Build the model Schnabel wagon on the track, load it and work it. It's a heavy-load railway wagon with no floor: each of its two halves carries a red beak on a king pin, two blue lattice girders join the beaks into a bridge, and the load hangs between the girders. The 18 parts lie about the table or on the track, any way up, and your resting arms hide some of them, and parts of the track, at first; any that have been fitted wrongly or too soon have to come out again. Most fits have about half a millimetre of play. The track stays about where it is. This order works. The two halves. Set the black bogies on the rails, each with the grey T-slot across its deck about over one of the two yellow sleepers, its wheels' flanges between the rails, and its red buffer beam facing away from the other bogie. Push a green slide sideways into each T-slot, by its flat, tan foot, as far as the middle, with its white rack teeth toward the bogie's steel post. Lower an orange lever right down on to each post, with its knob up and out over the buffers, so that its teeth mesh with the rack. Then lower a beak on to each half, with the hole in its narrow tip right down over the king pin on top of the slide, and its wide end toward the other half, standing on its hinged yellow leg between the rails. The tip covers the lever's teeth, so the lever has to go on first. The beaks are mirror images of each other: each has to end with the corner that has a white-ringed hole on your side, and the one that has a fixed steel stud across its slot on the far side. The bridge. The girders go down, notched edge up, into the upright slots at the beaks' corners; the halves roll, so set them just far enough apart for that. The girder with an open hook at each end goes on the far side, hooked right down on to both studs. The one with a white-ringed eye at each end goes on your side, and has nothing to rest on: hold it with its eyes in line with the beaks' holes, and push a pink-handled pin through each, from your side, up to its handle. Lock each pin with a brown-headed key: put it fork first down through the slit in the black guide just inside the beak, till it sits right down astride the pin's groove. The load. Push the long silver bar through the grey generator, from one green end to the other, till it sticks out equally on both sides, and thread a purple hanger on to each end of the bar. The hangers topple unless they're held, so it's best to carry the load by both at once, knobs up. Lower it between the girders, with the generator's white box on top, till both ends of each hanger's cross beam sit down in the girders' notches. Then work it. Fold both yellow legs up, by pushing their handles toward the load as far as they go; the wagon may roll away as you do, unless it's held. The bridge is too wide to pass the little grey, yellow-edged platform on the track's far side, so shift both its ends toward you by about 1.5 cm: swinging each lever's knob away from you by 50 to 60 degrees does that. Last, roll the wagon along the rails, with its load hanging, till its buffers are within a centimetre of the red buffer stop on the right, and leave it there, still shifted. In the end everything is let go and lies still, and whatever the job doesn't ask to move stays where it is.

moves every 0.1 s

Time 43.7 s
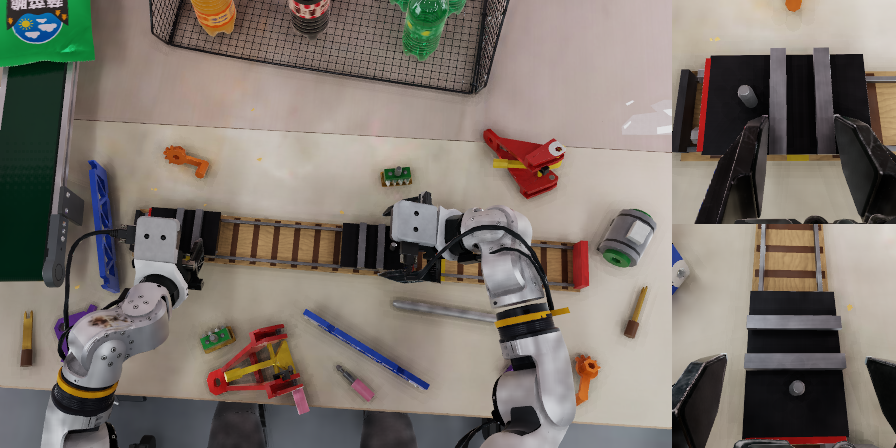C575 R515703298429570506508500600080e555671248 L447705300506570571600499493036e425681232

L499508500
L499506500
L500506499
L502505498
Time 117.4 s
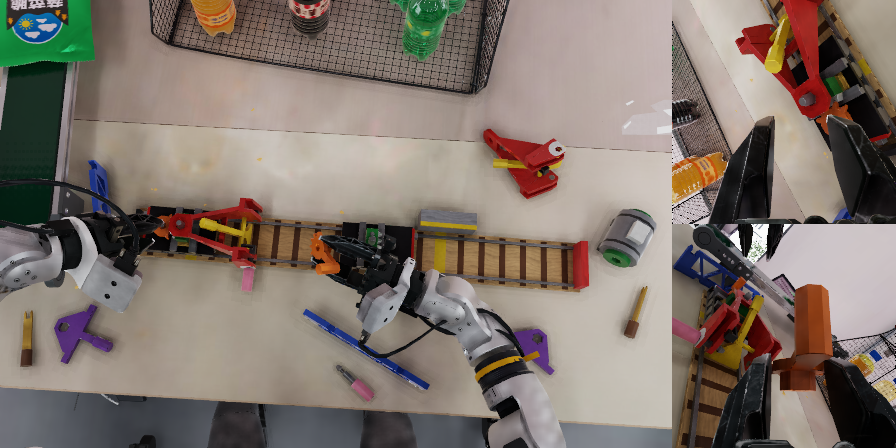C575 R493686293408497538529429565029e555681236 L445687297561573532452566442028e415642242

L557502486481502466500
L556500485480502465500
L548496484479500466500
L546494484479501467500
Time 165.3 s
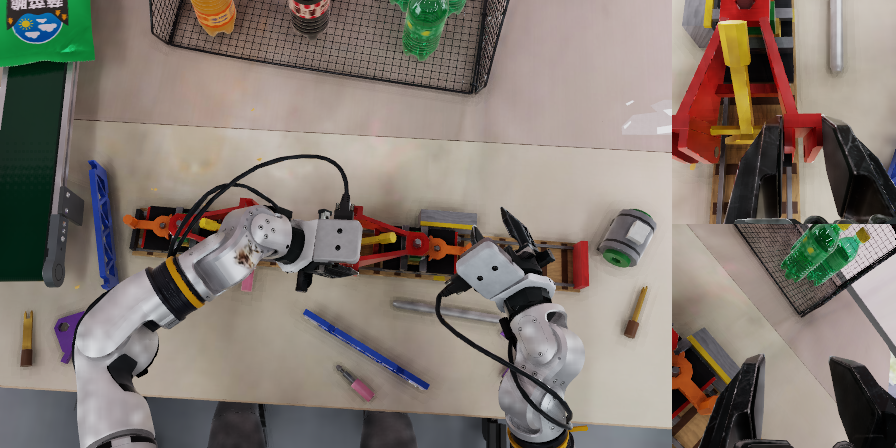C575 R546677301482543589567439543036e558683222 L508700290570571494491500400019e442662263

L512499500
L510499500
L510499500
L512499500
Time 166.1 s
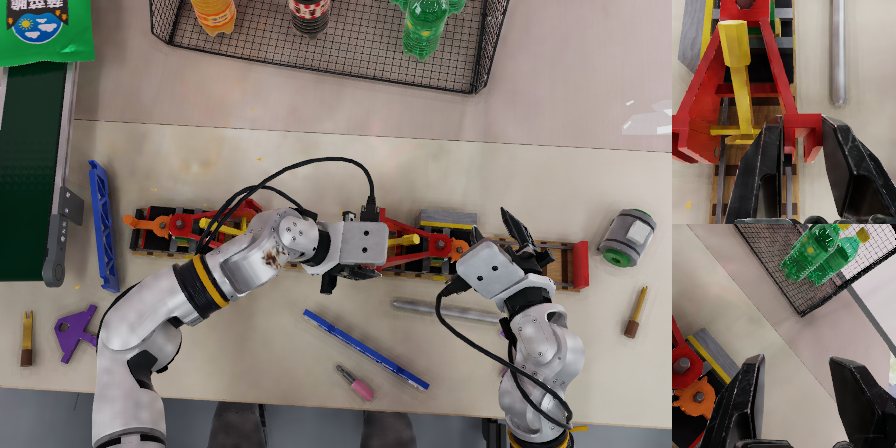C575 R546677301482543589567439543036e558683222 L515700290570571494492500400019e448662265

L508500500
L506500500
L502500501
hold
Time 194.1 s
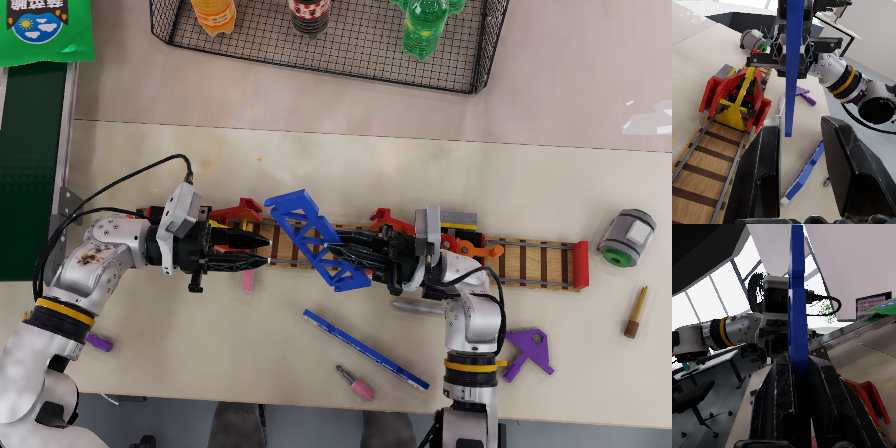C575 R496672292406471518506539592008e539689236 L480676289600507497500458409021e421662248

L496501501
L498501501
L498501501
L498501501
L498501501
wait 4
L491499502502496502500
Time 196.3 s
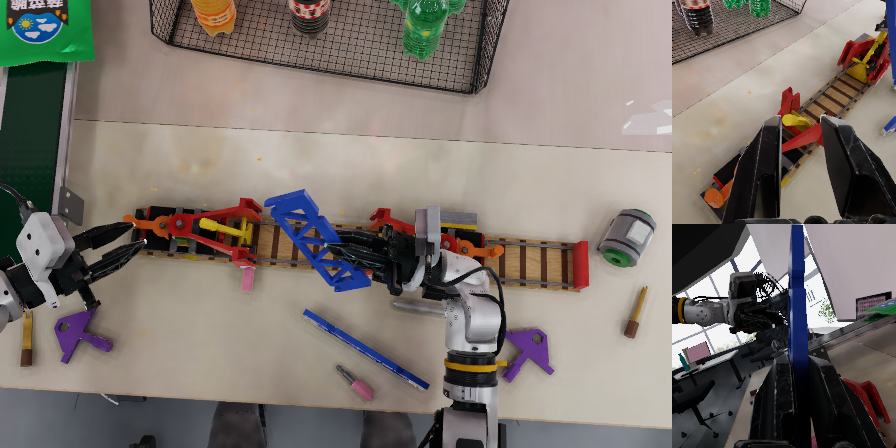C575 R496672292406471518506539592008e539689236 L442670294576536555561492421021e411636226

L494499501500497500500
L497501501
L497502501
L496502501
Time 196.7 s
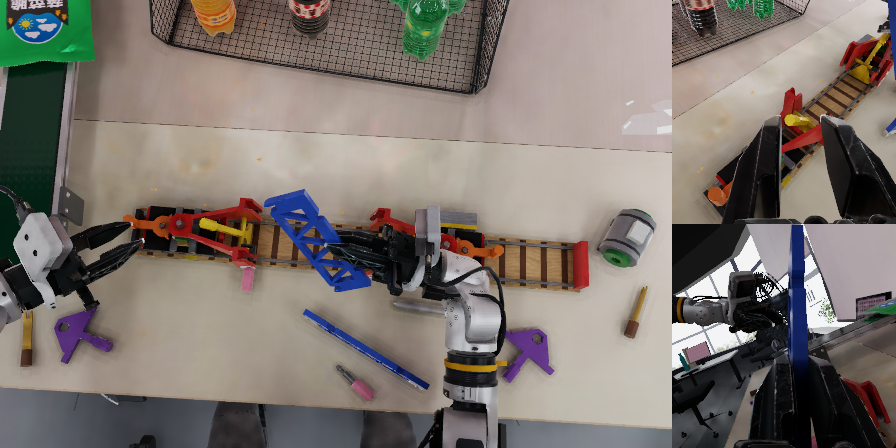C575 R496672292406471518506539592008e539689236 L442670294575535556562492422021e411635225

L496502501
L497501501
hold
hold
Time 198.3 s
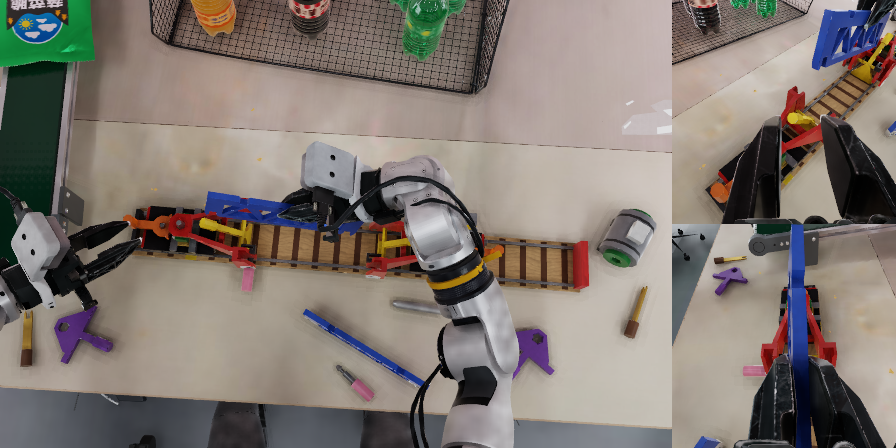C575 R483676302415552497504513599008e539663261 L441670294575535556563492422021e411635225

R517534521509501479493e501487504
R517529520509502483493e501489503
R513520515507502489493
R507513511505501493493
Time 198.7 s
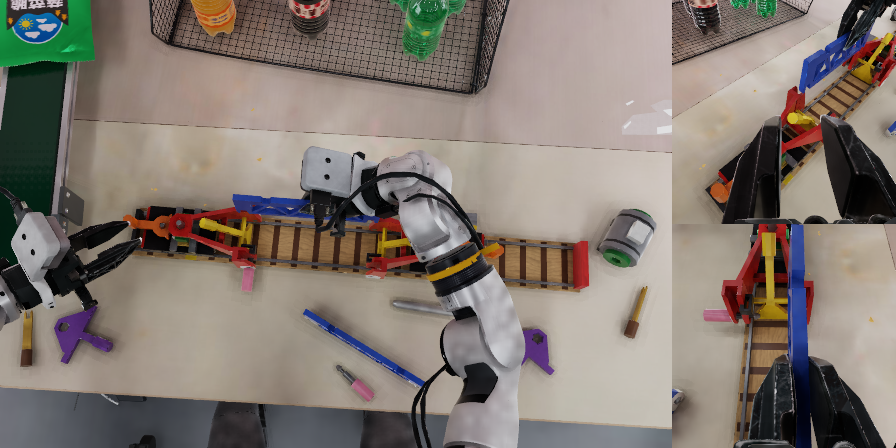C575 R488687307427569501506504600008e539660262 L441670294575535556563492422021e411635225

R505504509504501496493
R503499507503501498493
R500496504
R500495504
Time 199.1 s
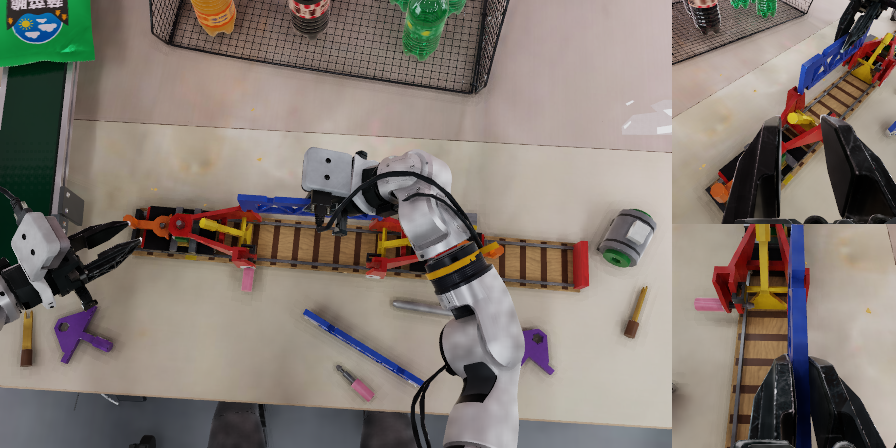C575 R489688308429571502506503600008e539660262 L441670294575535556563492422021e411635225

R500495504
R500495504
R500496503
R499497502
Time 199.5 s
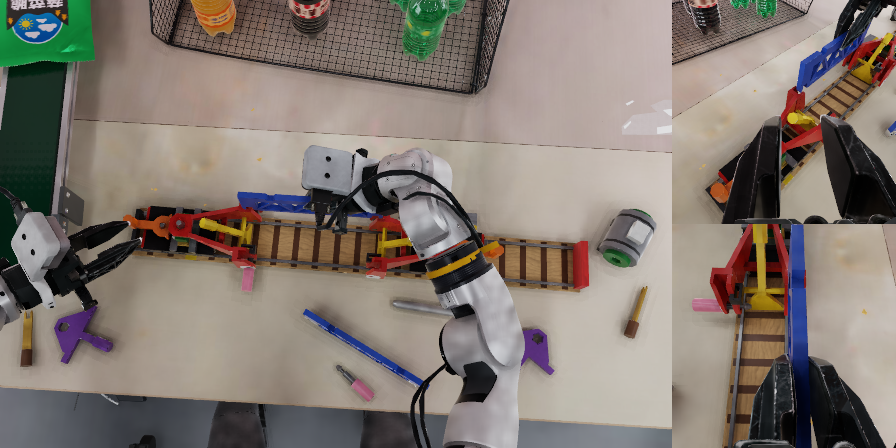C575 R489688308429571503506502600008e539660263 L441670294575535556563492422021e411635225

R499498502
hold
hold
hold
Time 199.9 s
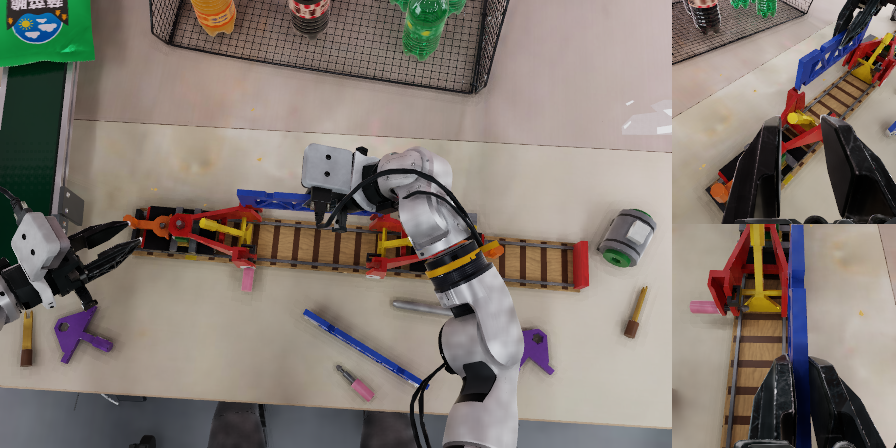C575 R489687309429570504507501600008e538660263 L441670294575535556563492422021e411635225

hold
R502501500
R503502500
R503502500
R504502500
R503503500
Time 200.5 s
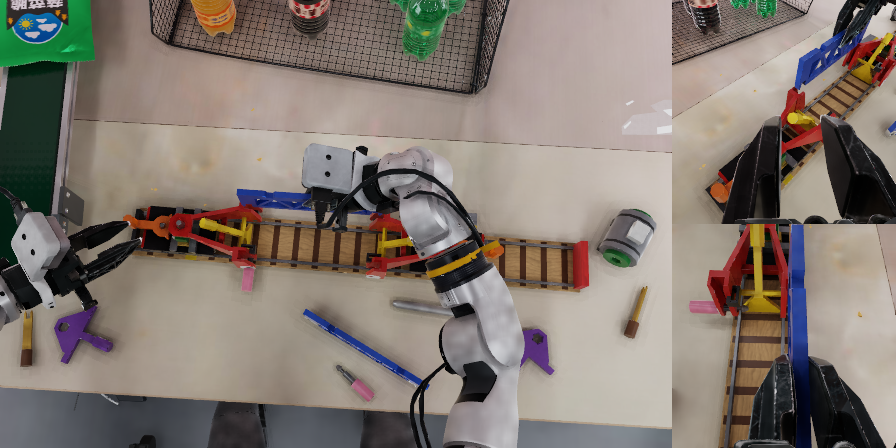C575 R489687309429570504506500600008e539660263 L441670294575535556563492422021e411635225

R503503500
R502503500
R502502499
R502502499
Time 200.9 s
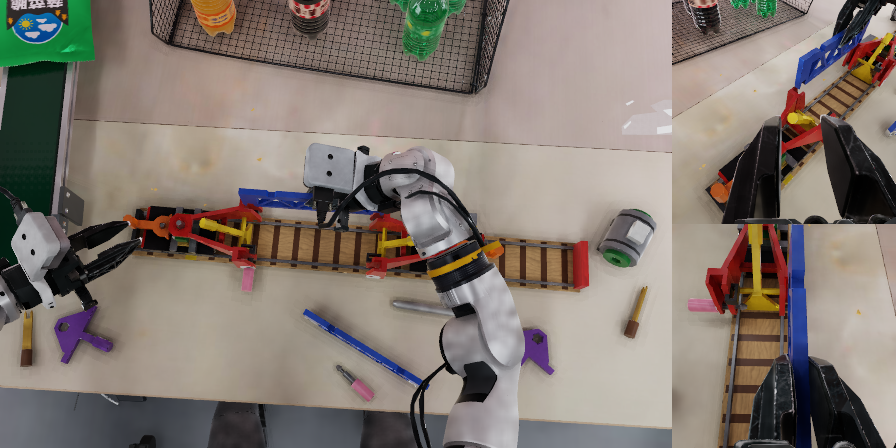C575 R490687309429570504507501600008e539660263 L441670294575535556563492422021e411635225

R501502499
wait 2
R500502500
R500504500
R500505500
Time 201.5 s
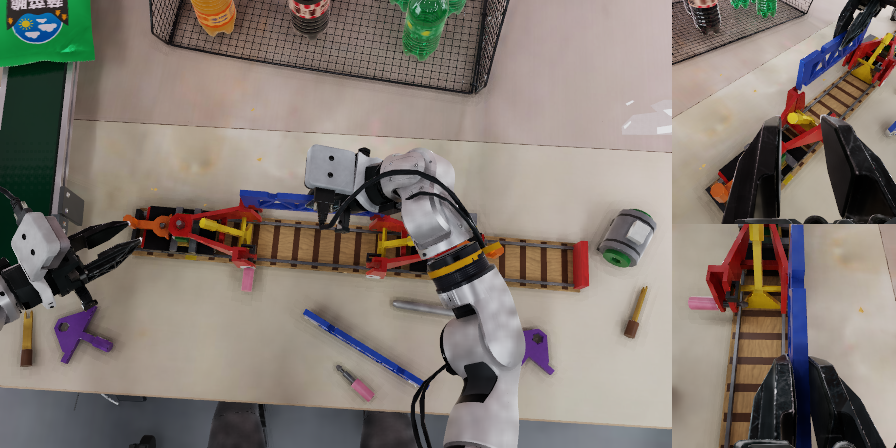C575 R490688309429570504507501600008e539660262 L441670294575535556563492422021e411635225

R500506500
R499507500
R499507500
R499508500
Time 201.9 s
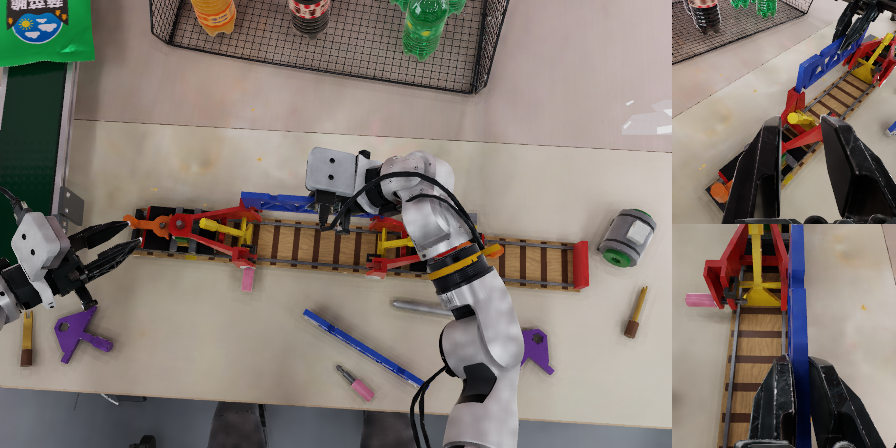C575 R490690309429570504507501600008e539661262 L441670294575535556563492422021e411635225

R499509500
R499509500
R500506500
R500503500
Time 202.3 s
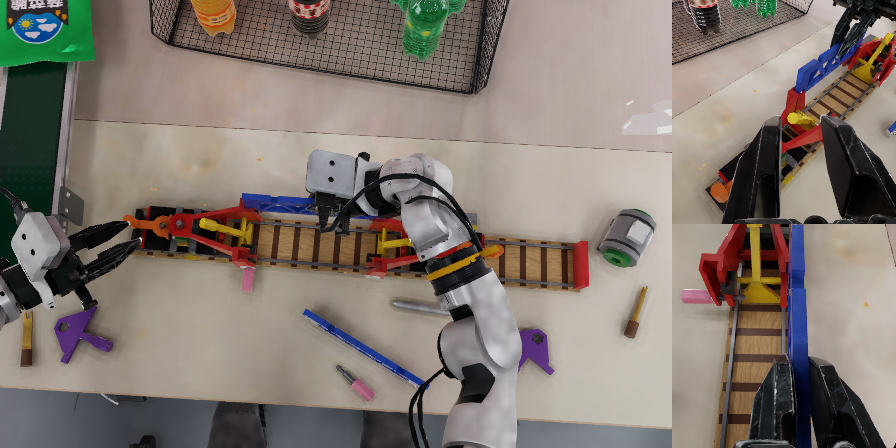C575 R490692309429570504507501600008e539662262 L441670294575535556563492422021e411635225

R499502500
hold
hold
hold
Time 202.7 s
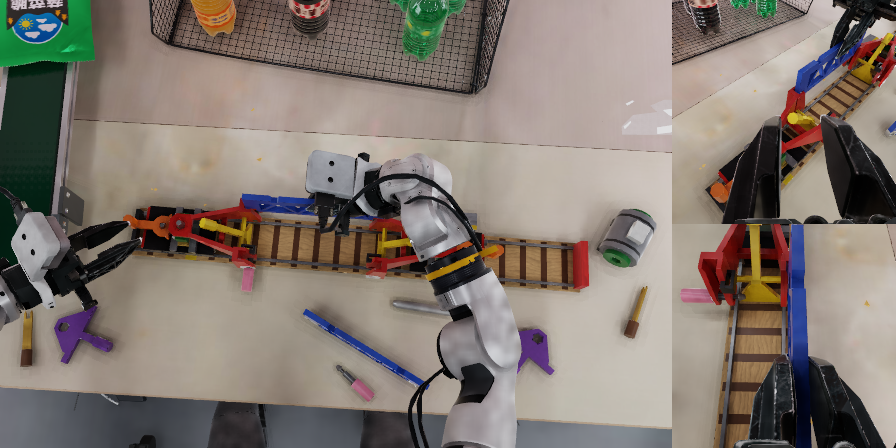C575 R490692309429570504507501600008e538662262 L441670294575535556563492422021e411635225

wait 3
R500502500
R500505500
R500507500
R501509500
R501509500
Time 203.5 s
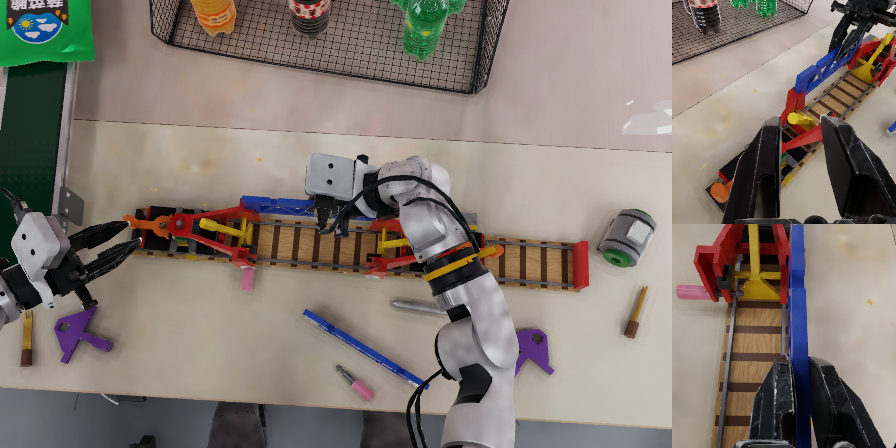C575 R490694309429570504507501600008e538663262 L441670294575535556563492422021e411635225

R501508500
R501508499
R501509500
R501509500
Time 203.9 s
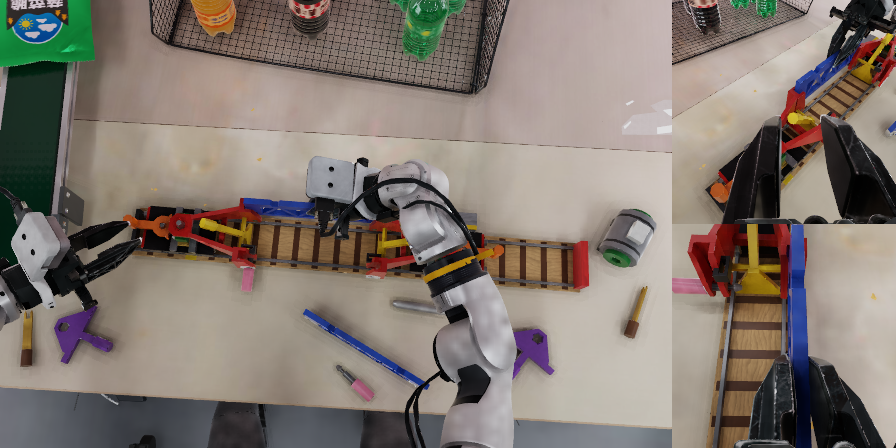C575 R490697309429570504507501600008e538664261 L441670294575535556563492422021e411635225

R500509500
R501509499
R501509499
R501509500
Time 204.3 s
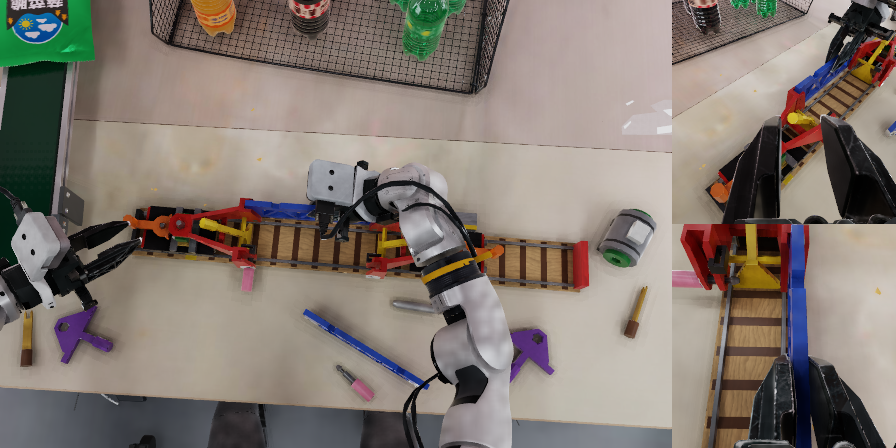C575 R490699309429570504507501600008e537665261 L441670294575535556563492422021e411635225

R500509500
R501507500
R501504499
R501502499
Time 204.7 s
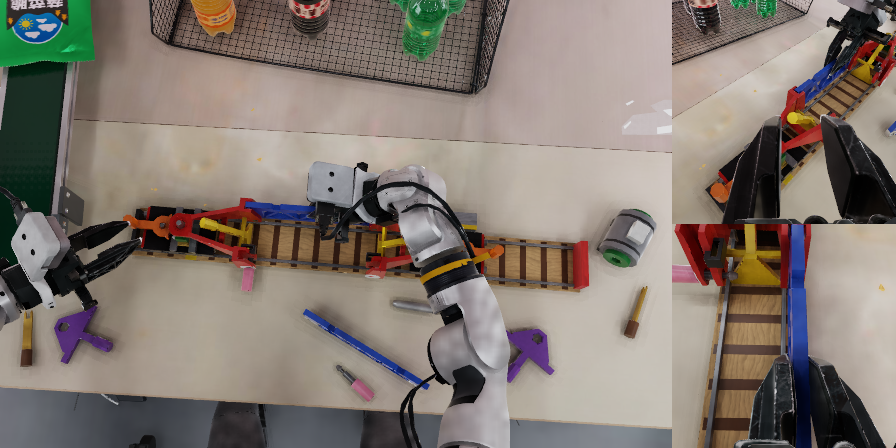C575 R490701309429570504507501600008e536665261 L441670294575535556563492422021e411635225

R501502499
hold
hold
hold
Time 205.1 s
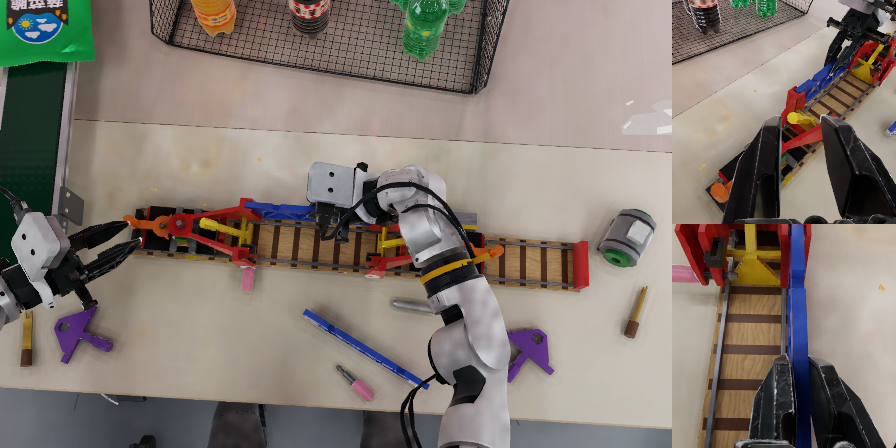C575 R490701309429570504506501600008e536665261 L441670294575535556563492422021e411635225

hold
hold
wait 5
R500501500500500500514
R500501500500500500512
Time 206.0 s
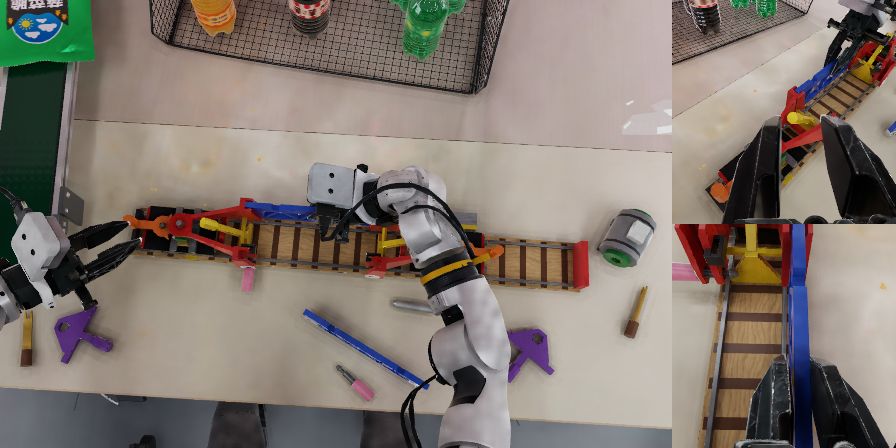C575 R490702309429571504507501600014e537665261 L441670294575535556563492422021e411635225

R500500500500500501509
R499496502
R498496502
R499497502
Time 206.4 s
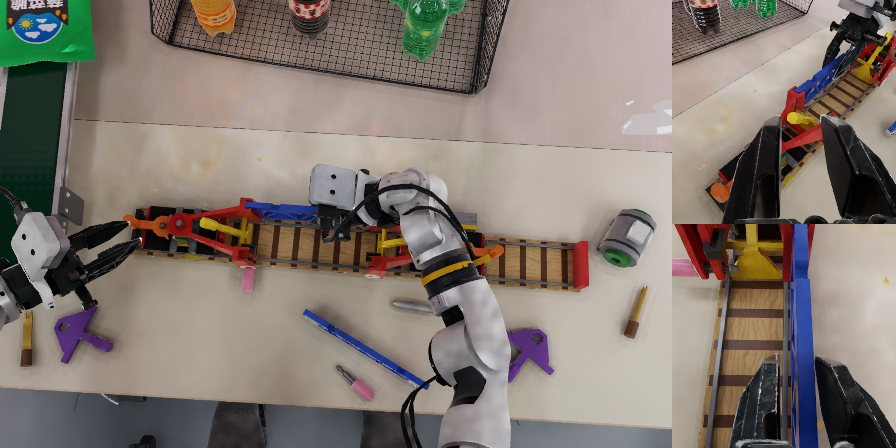C575 R491702309429571504507502600019e537665261 L441670294575535556563492422021e411635225

R505489501
R511483500
R514477499
R512476498
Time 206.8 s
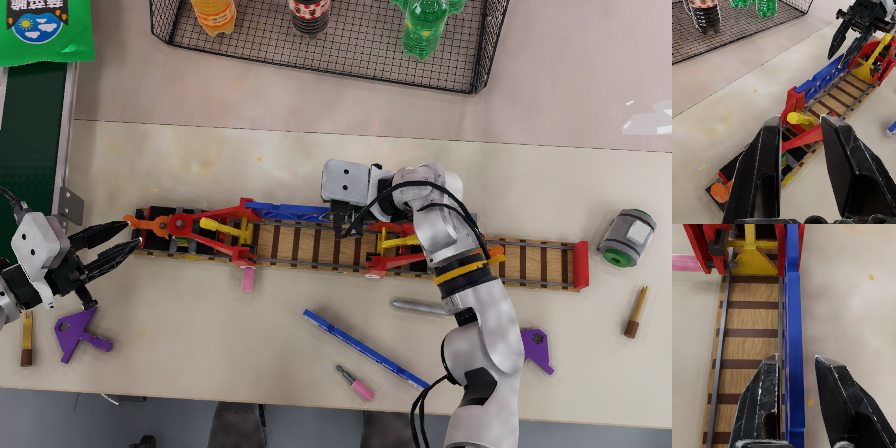C575 R495698309430571505508500600019e540664260 L441670294575535556563492422021e411635225

R506483498
R501490498
R498495499
R499496500
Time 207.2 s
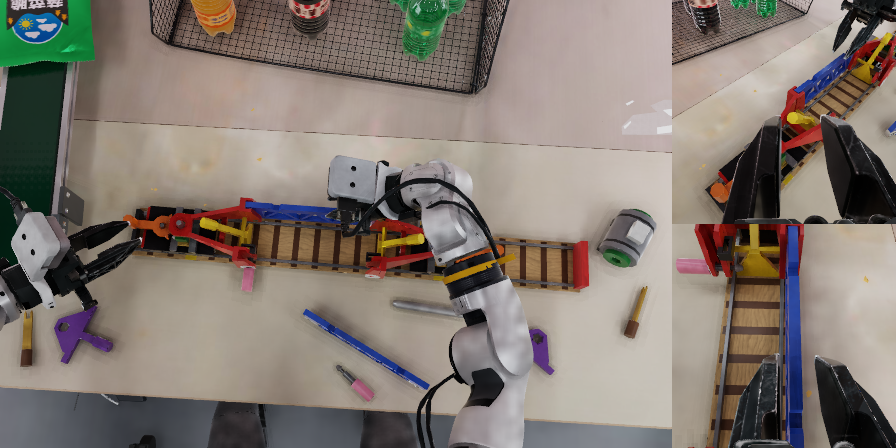C575 R496695309429571505507500600019e542663260 L441670294575535556563492422021e411635225

R499497500
R499497500
R499497500
hold
hold
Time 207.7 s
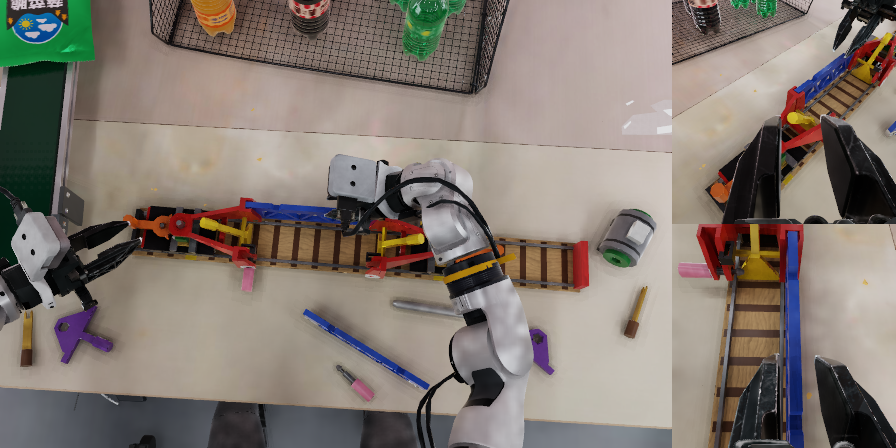C575 R496694309429570505507501600019e542663260 L441670294575535556563492422021e411635225

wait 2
R502489499501501501505 L502505498498498501509
R505478499501502502505 L504510495495495502509
R517471496501508506500 L509525490492493502505
R528471493502514510500 L513536488491492502500
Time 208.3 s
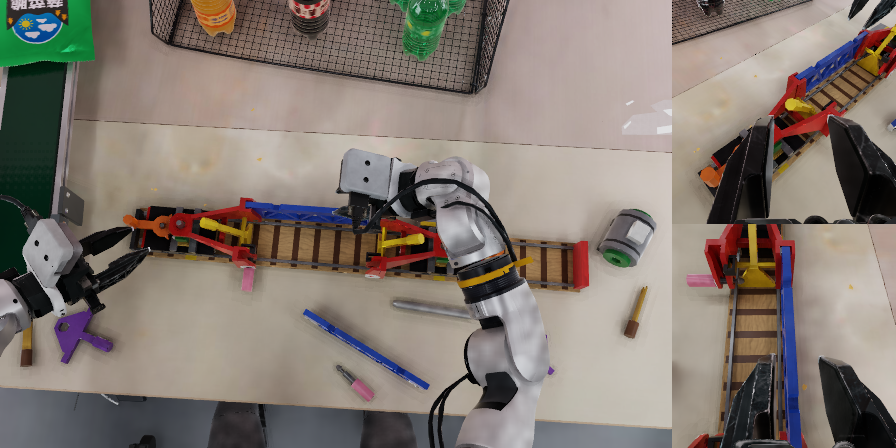C575 R501687308427567510513500599023e548662257 L442676292570541559568489427029e412633225

R545476485504521512500 L519548482491492503500
R551480479506524512500 L523555478492492506500
R555481472508525508500 L531555473495492506500
R551480468509523504500 L536551471498492506500
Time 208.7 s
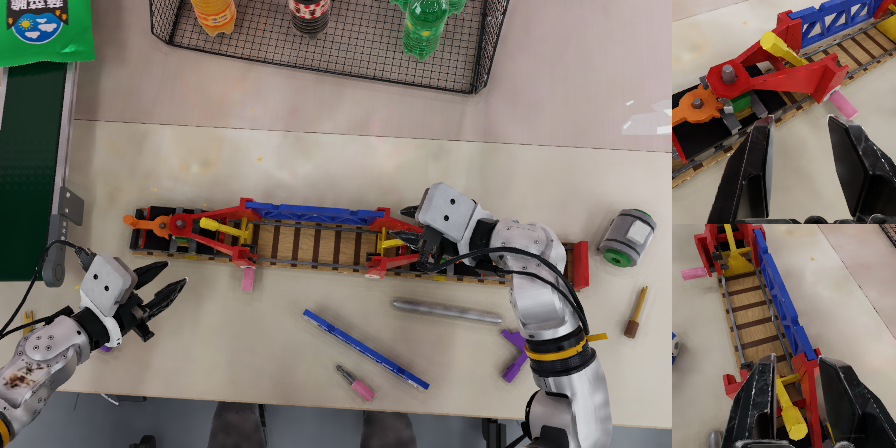C575 R520684299427559535542498591023e563667239 L450694285559550563577487438029e410640224

R544483458507519499500 L544539471505488506500
R539484452507517495500 L551530471510484506500
R522491444504511493500 L546511478514479504500
R509496439502506491500e506494439 L538496485518475503500
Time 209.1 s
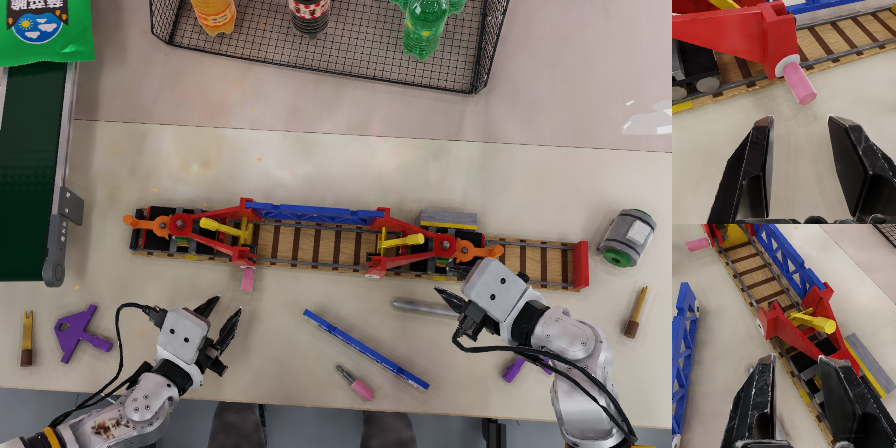C575 R532681280438562549557493582023e570667216 L465704278539544581591496458029e411661221

R491507441498501492500e499496450 L520488493517475502500
R480517443495497493500 L510486497515477500500
R475527455494496496500 L501492502511481500500
R477534463493497497500 L501499505509485498500
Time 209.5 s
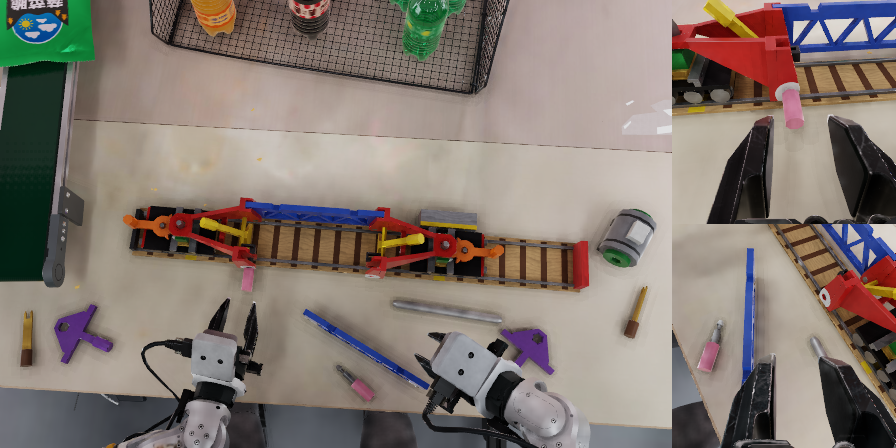C575 R525687262442569544555492583023e569666202 L468701279514530594599501486029e419677218

R480535476494497499500 L501506505505491500500
R479532483496496501500 L503508505503496499500
R485525493499499503500 L505504502
R494525494 L506500499
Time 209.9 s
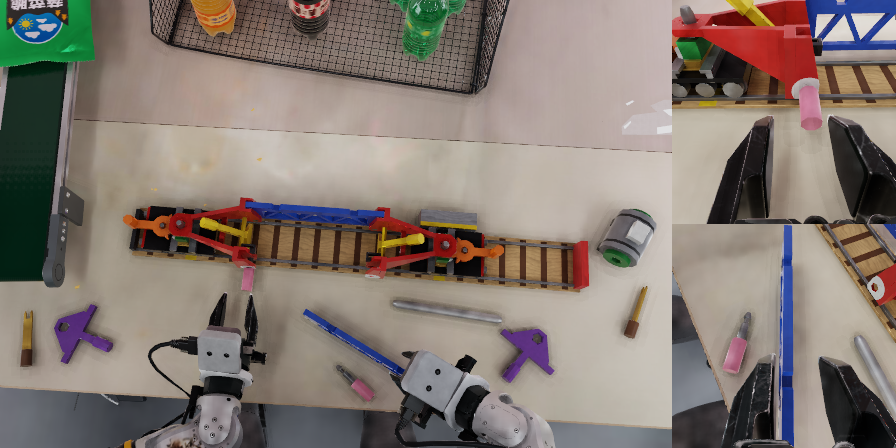C575 R519696258440569539551495586023e570661200 L466705281505527596600502494029e422681218

R500517496497501499500e501497500 L507497497501502498500
R502511496497501499500e502494500 L508496497501502498500
R502507496497501499500 L508496497501503498500
R502506495497502501500 L508496497501503498500
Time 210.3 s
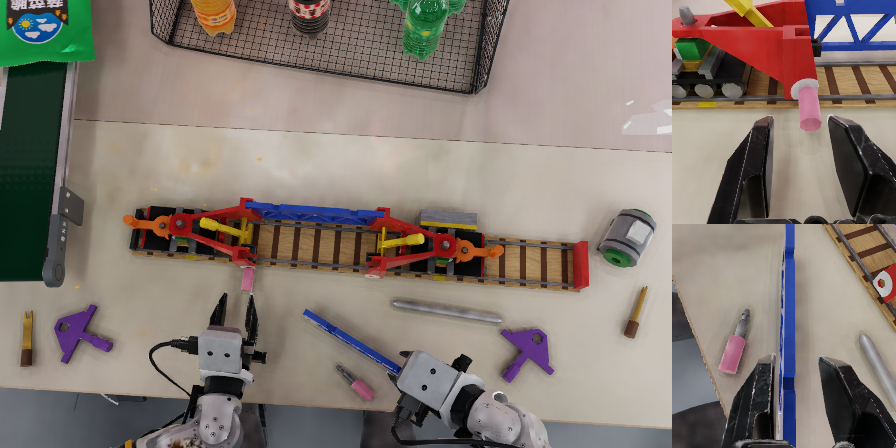C575 R518698258440570540550494586023e570660201 L467704281506527596600502493029e423682218

R502506495497502500500 L507496497501502498500
R503506495497502500500 L504497498
R502505498 L502499498
R502504498
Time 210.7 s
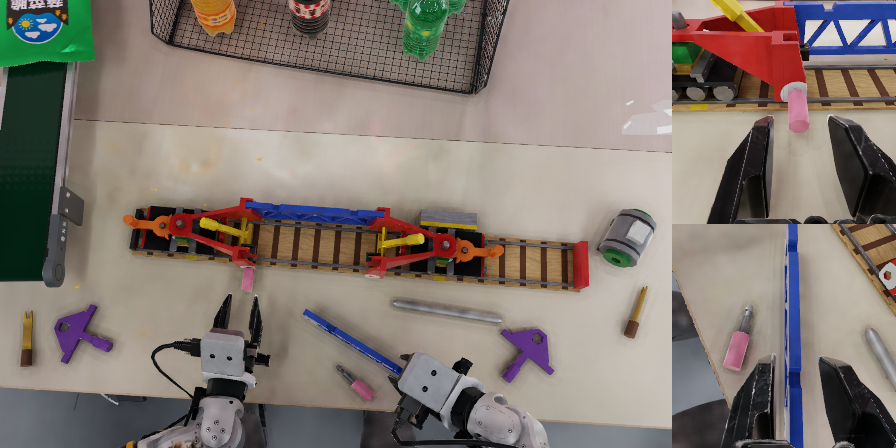C575 R519700257440571539551497586023e570660200 L468704280508526596600501492029e423682218

R501502499
hold
hold
hold
L500507510499501498500
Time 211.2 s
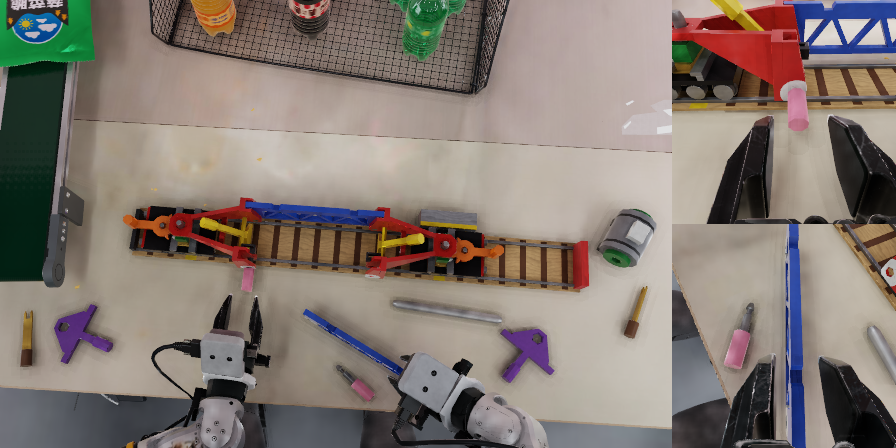C575 R519700257441571538552497586023e570660200 L468704280508526596600501492029e423682218

L501515520498501497500
L499516521498500497500
L498511515
L497505511
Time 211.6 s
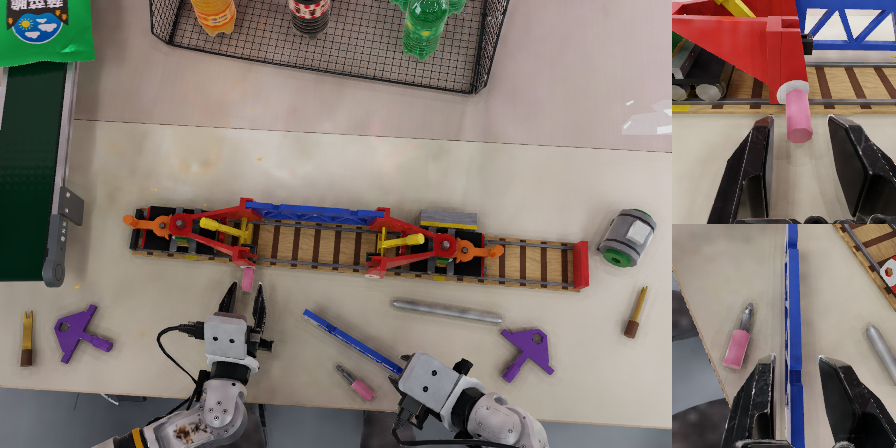C575 R519700257441571539552497585023e570660200 L469708286510527596600498491029e425683221

L499503511
L498502508
L498502505
L498501503499499500470
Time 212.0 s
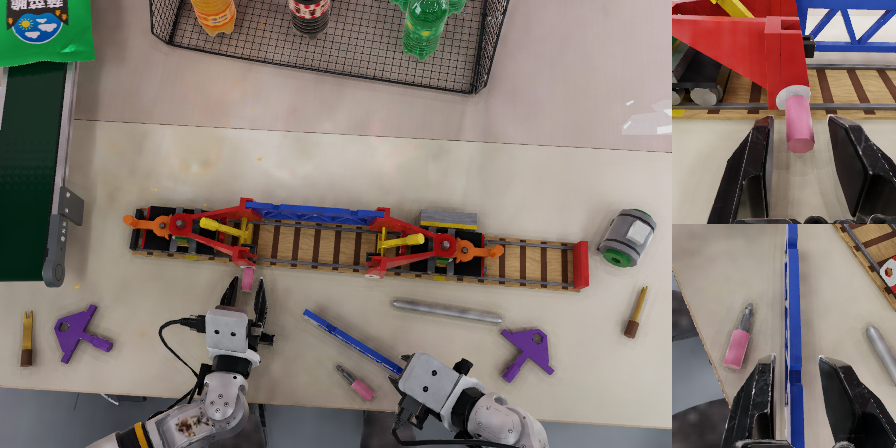C575 R519700257441571539552497585023e570660200 L469708287510527596600497491029e425684222

L498500503500499500470
L498500503500499500484
L499500503500500500487
L499500502500500500487
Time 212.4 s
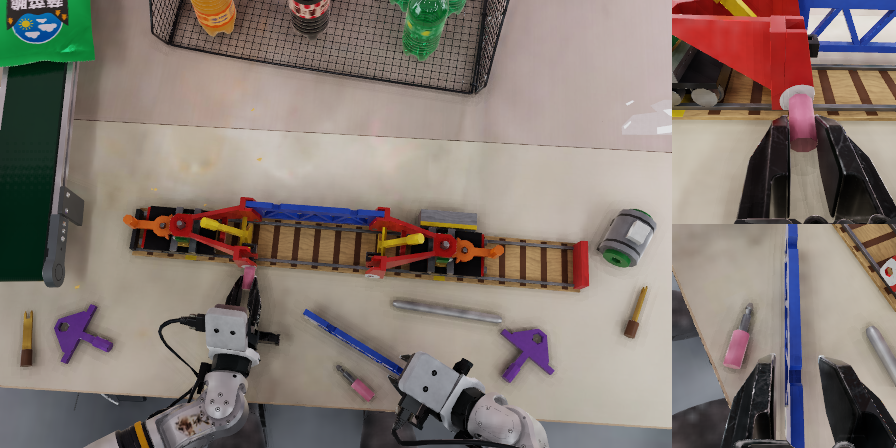C575 R519700257441571539552497585023e570660200 L469708288510527596600497491013e425684222

L499500501500500501487
L498500495
L498500488
L499499489
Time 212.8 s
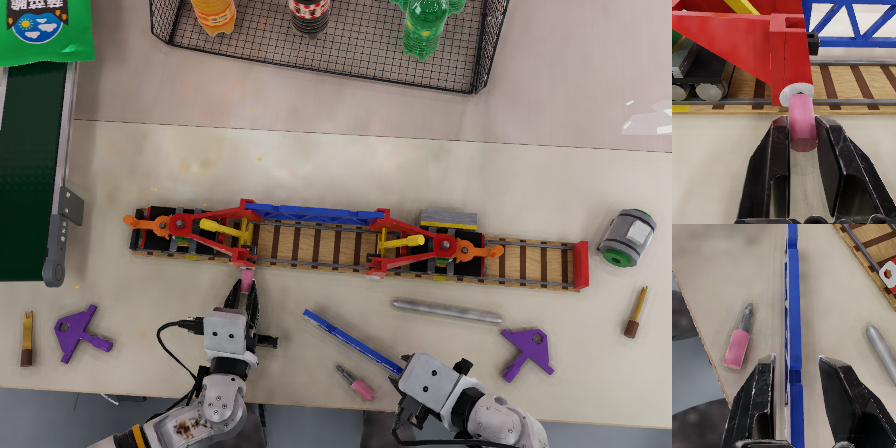C575 R519700257441571539552497585023e570660200 L469709287509528596600498491013e425683221

L501498488
L500499488
L500499487
L501499491
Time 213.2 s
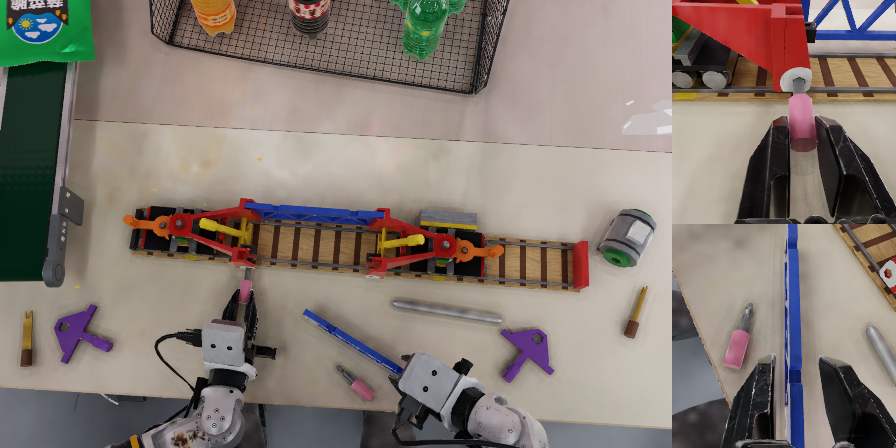C575 R519700257441571539552497585023e570660200 L468709283509528596600498491013e424683219

L501498492
L501499491
L501499489
L500500489
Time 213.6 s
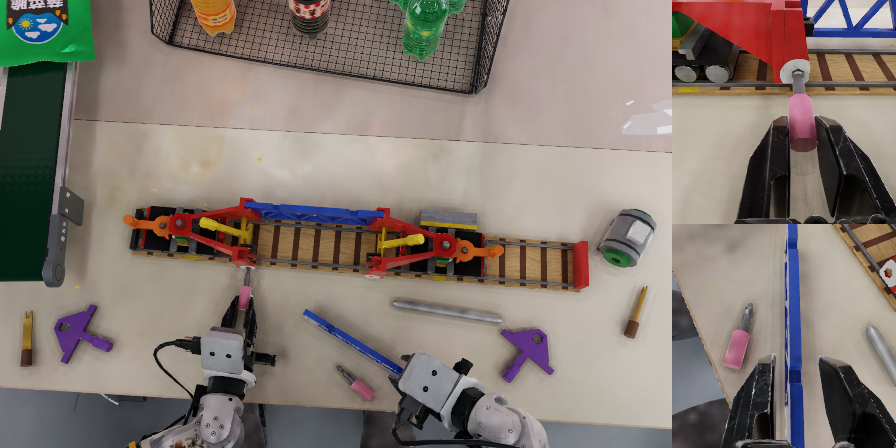C575 R519700257441571539552497585023e570660200 L468708281509528596600498491013e423682217

L501499491
L501499494
L502499496
L502500497
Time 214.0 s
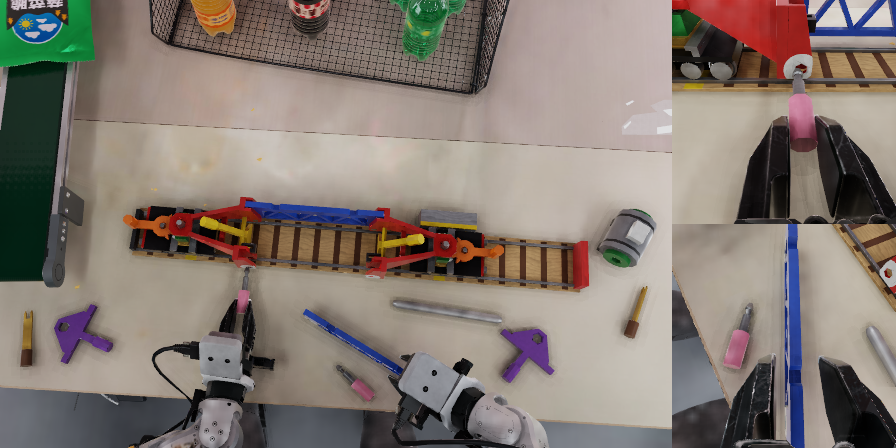C575 R519700257441571539552497585023e570660200 L468708280509527596600498491013e423682216

L502500497
L502500497
L502500497
hold
hold
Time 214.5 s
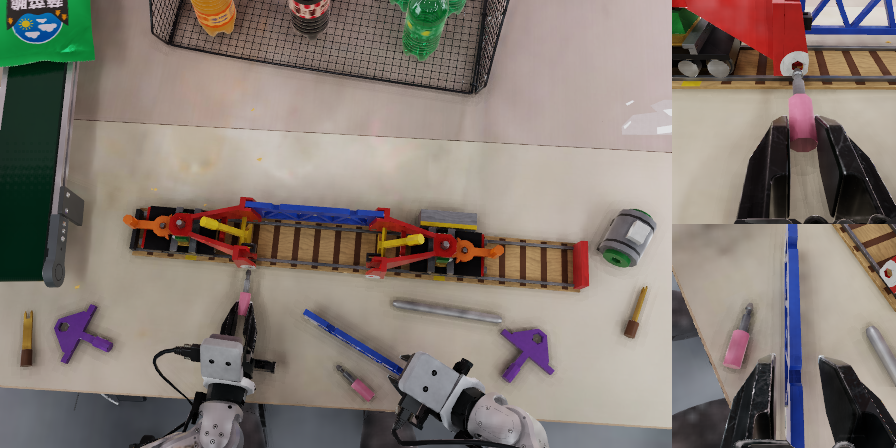C575 R519700257441571539552497585023e570660200 L468708279509527596600498491013e423682216

hold
hold
R494511504
R490520507499499501500
R490522505
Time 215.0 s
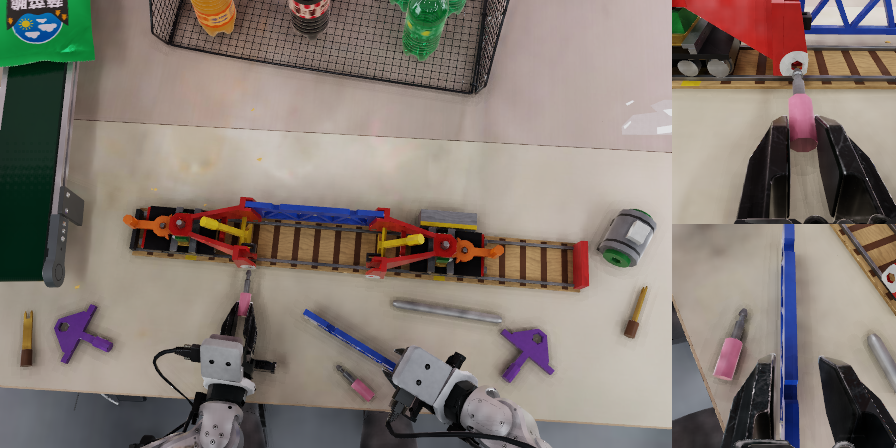C575 R517703259440570539552496586023e570663203 L468708279509527596600498491013e423682216

R493517501
R494511500
R494508502
R495508502
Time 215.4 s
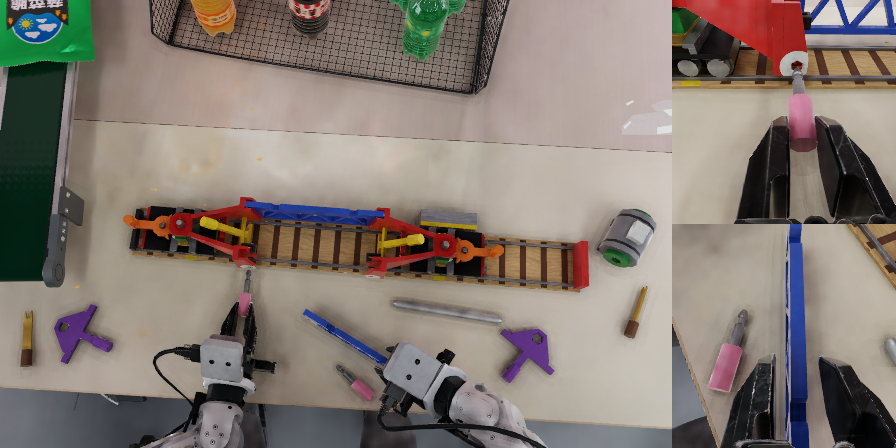C575 R515707260439570538551498586023e569666205 L468708279509527596600498491013e423682216

R497506501
R499504499
R499501499500500500477
R499500500500500500477
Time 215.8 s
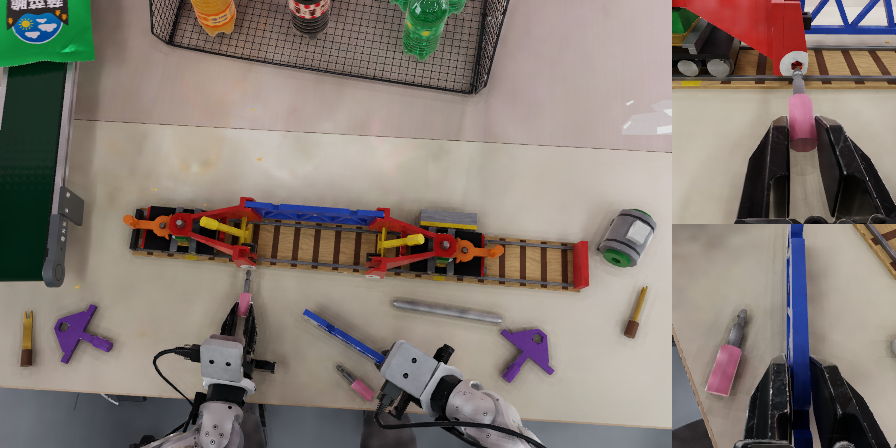C575 R514708260440570537551498586010e569667206 L468708279509527596600498491013e423682216

R499500500500500500490e502496502
R499500500500500500493e502496502
R500500499500500500493
R499500499500500501493
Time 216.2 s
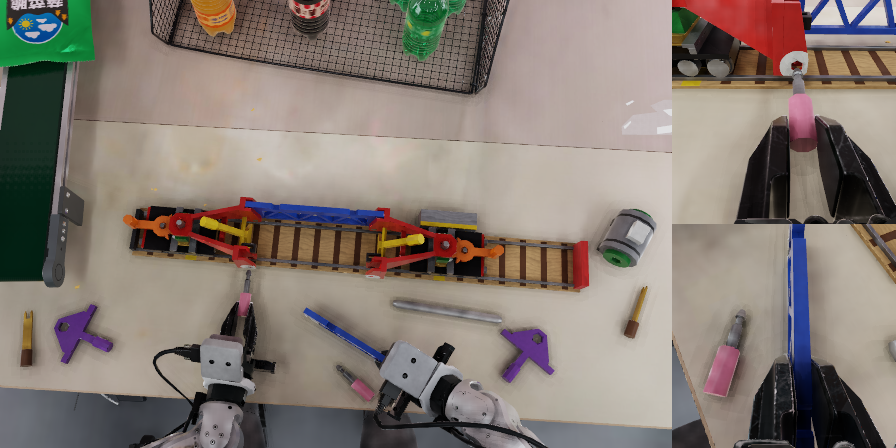C575 R514708260440570538551497586008e570666207 L468708279509527596600498491013e423682216

R500488499
R500475499
R499477499
R498487500
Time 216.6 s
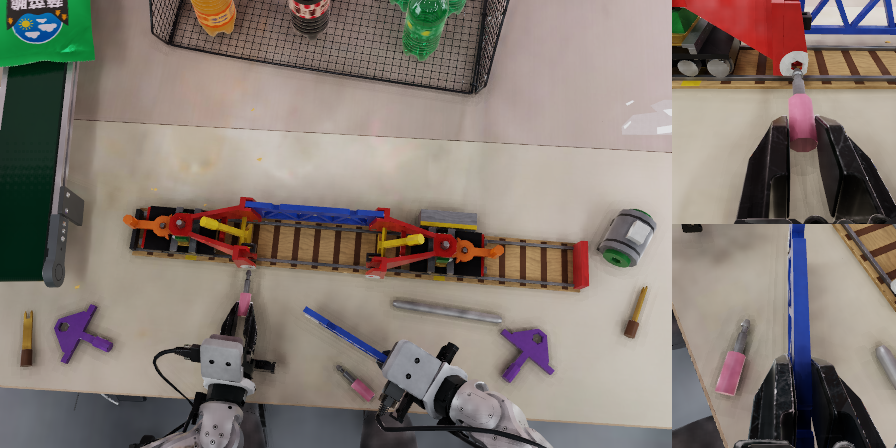C575 R514703260440570538551498586008e571664207 L468708279509527596600498491013e423682216

R499496500
R499498500
R499497501
R499498501
